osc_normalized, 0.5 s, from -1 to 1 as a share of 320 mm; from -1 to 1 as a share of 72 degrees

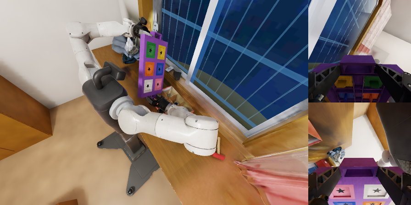R 234 -67 288, -3 100 -8, -86 1 50, 76. L 400 62 581, 4 -100 7, -86 0 50, 81. Camera -110 -435 913, 41 40 -82, 70 -71 0

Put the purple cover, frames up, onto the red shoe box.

[0.001, 0.001, 0.002, 0.000, 0.000, 0.000, 0.14, 0.026, 0.094, 0.043, 0.001, -0.001, 0.000, -1.00]
